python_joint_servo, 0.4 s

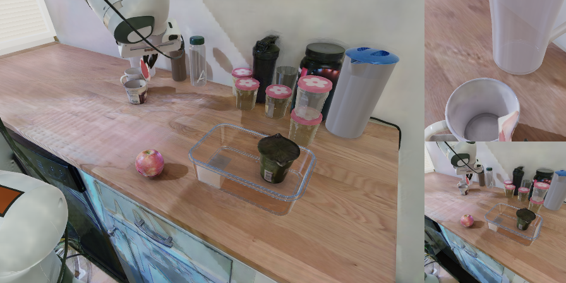R joints 20 16 2 -111 46 154 -27, 660 294 128, 34 51 -79, 83 -56 0, 0. Camera -9 -356 463, 69 39 -61, 49 -87 0
arm.servo_j([0.343, 0.286, 0.036, -1.945, 0.807, 2.688, -0.468])
arm.gripper.move(0.000)

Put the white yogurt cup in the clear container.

arm.servo_j([0.359, 0.239, 0.047, -2.007, 0.819, 2.718, -0.460])
